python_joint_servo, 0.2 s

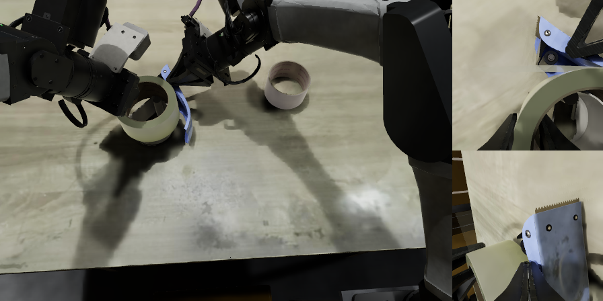R joints 28 135 100 -27 -47 35, 405 51 66, -7 79 -61, 6 -60 -80, 0. L joints -25 100 62 -22 4 6, 373 126 80, 42 -27 -87, -53 -85 1, 17. Camera 42 -1 555, 41 -6 -91, -6 -100 4
right.servo_j([0.497, 2.349, 1.739, -0.475, -0.814, 0.619])
right.gripper.move(0.000)
left.servo_j([-0.435, 1.750, 1.083, -0.390, 0.070, 0.102])
left.gripper.move(0.017)

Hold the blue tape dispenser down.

right.servo_j([0.497, 2.356, 1.729, -0.501, -0.775, 0.618])
left.servo_j([-0.444, 1.782, 1.105, -0.417, 0.046, 0.110])
left.gripper.move(0.000)
